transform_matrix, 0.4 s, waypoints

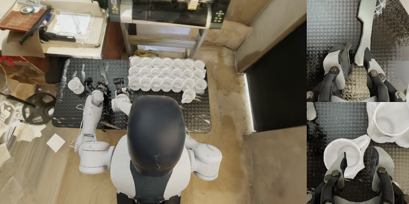R 453 218 138, 67 11 -73, 17 -99 0, 39. L 553 424 27, 80 8 -59, 46 -72 52, 19. Camera 30 0 1220, 30 0 -95, 4 -100 1
right matrix: 0.722 0.168 0.672 0.453 0.125 -0.986 0.112 0.218 0.681 0.003 -0.732 0.138; gripper: 0.039
left matrix: 0.384 0.457 0.802 0.553 0.690 -0.720 0.079 0.424 0.614 0.523 -0.592 0.027; gripper: 0.019

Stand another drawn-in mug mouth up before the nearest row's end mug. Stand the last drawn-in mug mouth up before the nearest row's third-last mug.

right gripper: 0.040
left matrix: 0.413 0.458 0.787 0.523 0.622 -0.773 0.123 0.424 0.665 0.439 -0.604 0.100; gripper: 0.020
